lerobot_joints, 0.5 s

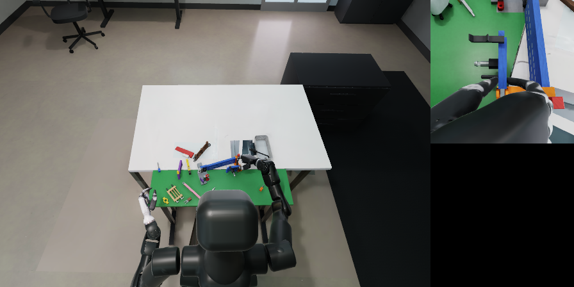R joints -45 -23 14 22 -31 3 52, 530 -134 64, -13 58 -80, 97 26 3, 11, tips 3 95 165, 2 129 183, -10 96 122, -27 101 119, -48 106 117. L joints 13 30 -2 -19 -10 -11 36, 360 341 168, 82 -53 21, 42 82 40, 15, tips -4 106 162, -3 143 171, 7 110 114, 24 113 115, 42 111 114. Camera -88 40 1249, 56 -3 -83, -4 -100 1
{"right_j1.pos": -44.9, "right_j2.pos": -22.7, "right_j3.pos": 14.3, "right_j4.pos": 22.2, "right_j5.pos": -30.5, "right_j6.pos": 2.6, "right_j7.pos": 51.6, "right_grip.pos": 12, "right_thumb_x.pos": 2.5, "right_thumb_y.pos": 95.2, "right_thumb_z.pos": 164.8, "right_index_x.pos": 1.5, "right_index_y.pos": 128.6, "right_index_z.pos": 183.3, "right_middle_x.pos": -10.4, "right_middle_y.pos": 95.9, "right_middle_z.pos": 121.6, "right_ring_x.pos": -27.3, "right_ring_y.pos": 101.2, "right_ring_z.pos": 119.3, "right_little_x.pos": -47.8, "right_little_y.pos": 105.9, "right_little_z.pos": 117.5, "left_j1.pos": 12.6, "left_j2.pos": 29.6, "left_j3.pos": -2.1, "left_j4.pos": -19.2, "left_j5.pos": -10.0, "left_j6.pos": -11.3, "left_j7.pos": 35.9, "left_grip.pos": 16, "left_thumb_x.pos": -4.3, "left_thumb_y.pos": 105.8, "left_thumb_z.pos": 162.5, "left_index_x.pos": -2.9, "left_index_y.pos": 142.8, "left_index_z.pos": 170.6, "left_middle_x.pos": 6.6, "left_middle_y.pos": 109.7, "left_middle_z.pos": 114.2, "left_ring_x.pos": 24.3, "left_ring_y.pos": 112.5, "left_ring_z.pos": 115.4, "left_little_x.pos": 42.3, "left_little_y.pos": 110.6, "left_little_z.pos": 113.6}

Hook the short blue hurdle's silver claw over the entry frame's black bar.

{"right_j1.pos": -45.9, "right_j2.pos": -22.6, "right_j3.pos": 20.0, "right_j4.pos": 15.6, "right_j5.pos": -39.1, "right_j6.pos": 8.6, "right_j7.pos": 53.8, "right_grip.pos": 0, "right_thumb_x.pos": 2.5, "right_thumb_y.pos": 95.2, "right_thumb_z.pos": 164.8, "right_index_x.pos": 1.5, "right_index_y.pos": 128.5, "right_index_z.pos": 183.2, "right_middle_x.pos": -10.4, "right_middle_y.pos": 95.9, "right_middle_z.pos": 121.6, "right_ring_x.pos": -27.3, "right_ring_y.pos": 101.2, "right_ring_z.pos": 119.3, "right_little_x.pos": -47.8, "right_little_y.pos": 105.9, "right_little_z.pos": 117.5, "left_j1.pos": 12.6, "left_j2.pos": 29.6, "left_j3.pos": -2.1, "left_j4.pos": -19.2, "left_j5.pos": -10.0, "left_j6.pos": -11.3, "left_j7.pos": 35.9, "left_grip.pos": 21, "left_thumb_x.pos": -4.3, "left_thumb_y.pos": 105.9, "left_thumb_z.pos": 162.4, "left_index_x.pos": -2.9, "left_index_y.pos": 142.7, "left_index_z.pos": 170.6, "left_middle_x.pos": 6.6, "left_middle_y.pos": 109.7, "left_middle_z.pos": 114.2, "left_ring_x.pos": 24.3, "left_ring_y.pos": 112.5, "left_ring_z.pos": 115.4, "left_little_x.pos": 42.3, "left_little_y.pos": 110.6, "left_little_z.pos": 113.6}
